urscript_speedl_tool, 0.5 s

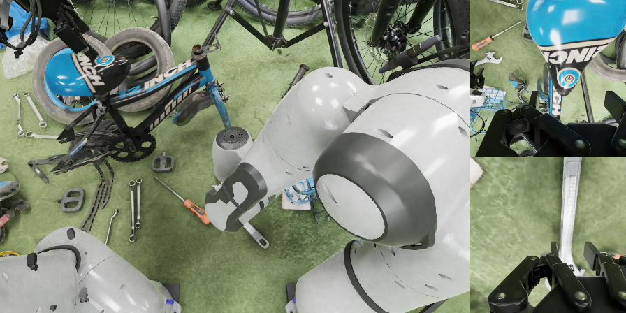R -6 859 382, 0 100 0, -72 0 -69, 43. L -332 457 605, 28 94 18, -41 -5 91, 89. Camera 908, 0 84 54, 100 0 0

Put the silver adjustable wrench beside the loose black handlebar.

speedl(in_tool([0.000, 0.000, 0.024, 0.00, 0.00, 0.00]), a=5) # right
rq_move(132) # right
speedl(in_tool([0.000, 0.000, 0.000, 0.00, 0.00, 0.00]), a=5) # left
rq_move(0) # left
